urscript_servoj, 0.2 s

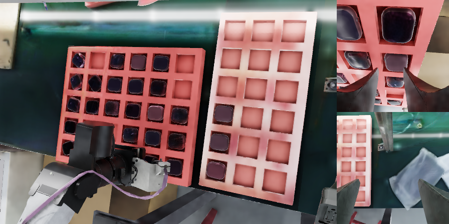R joints -17 58 74 -52 -14 -9, 269 -252 307, 82 -1 -57, -2 -100 -2, 87. L joints -3 74 39 -50 0 85, 201 228 46, 8 -1 -100, -100 -2 -8, 37. Camera 319 -169 723, 1 40 -92, 12 -91 -40
servoj([-0.3005, 1.0086, 1.2862, -0.9078, -0.2403, -0.1504]) # right
rq_move(0) # right
servoj([-0.0577, 1.2992, 0.6831, -0.8797, 0.0050, 1.4921]) # left
rq_move(148) # left

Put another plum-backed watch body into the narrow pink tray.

servoj([-0.0611, 1.3016, 0.6805, -0.8789, -0.0017, 1.4780]) # left
rq_move(152) # left
